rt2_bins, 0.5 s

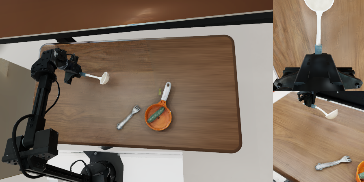R 346 86 68, -1 -1 -100, -98 21 1, 13. Camera 147 -254 711, 19 19 -96, 2 -98 -19

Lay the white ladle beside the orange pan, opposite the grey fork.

0 118 85 133 127 130 105 255
